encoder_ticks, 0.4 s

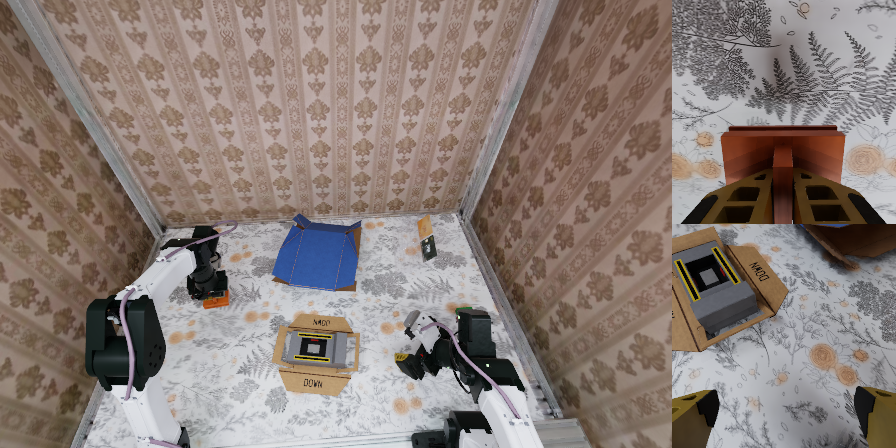R joints -5 40 25 -37 -39 -42, 203 -223 135, 53 58 -62, 75 -66 3, 80. L joints -4 113 89 -60 -5 -13, 394 290 93, 11 8 -99, 15 -99 -6, 9. Camera -89 -35 896, 67 -4 -74, -7 -100 -1
1986,2508,2336,1625,1604,1573,80,1997,3330,3061,1362,1991,1903,9

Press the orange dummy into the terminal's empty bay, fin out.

2117,2501,2296,1681,1626,1645,80,1888,3272,3037,1300,1970,1826,0
